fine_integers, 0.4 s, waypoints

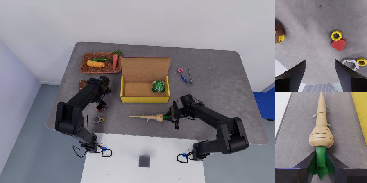R 203 -121 33, 0 68 -74, 100 5 4, 19. L 251 330 72, 4 38 -93, -60 -73 -32, 58. Camera -160 45 957, 50 2 -86, 7 -100 2
20309,-12131,3338,-17377,-18502,-7211,1885,25126,33028,7241,-26153,8872,1231,5761

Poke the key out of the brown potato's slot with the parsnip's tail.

20338,-12108,3377,-17436,-18489,-7203,0,27922,36219,8241,-27727,5009,35,6594
